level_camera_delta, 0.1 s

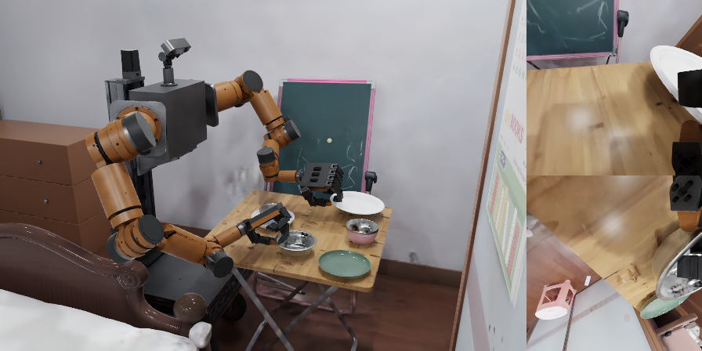R 73 825 1543, 50 86 -12, -86 51 3, 3, tips -99 -84 138, -82 -92 134, -52 -97 124, -37 -91 43, -19 -109 35. L 310 796 1848, 43 89 18, 90 -44 5, 0, tips -99 85 137, -89 98 126, -44 75 95, -36 90 44, -18 109 36. Camera 862, 0 34 94, 100 0 0

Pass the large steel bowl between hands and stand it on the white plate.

R500498500500500500499t500500500i500500500m500500500r500500500l500500500 L504499498500500500500t501500500i500500500m500500499r500500499l500500500
